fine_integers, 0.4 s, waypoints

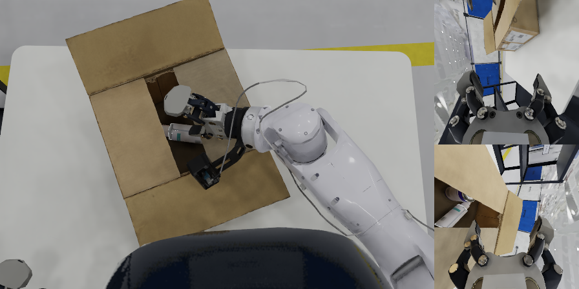R 547 76 232, 30 88 -37, 25 31 92, 107. L 269 333 229, 82 -45 -36, -42 -3 -91, 107. Camera 247 17 1089, 27 -2 -96, -6 -100 0
54702,7601,23194,5835,24480,16894,10680,26921,33336,22916,-13710,18066,-14221,10680

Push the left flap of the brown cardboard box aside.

55347,13019,18986,5834,24484,16900,10680,26939,33356,22937,-13711,18066,-14219,10680
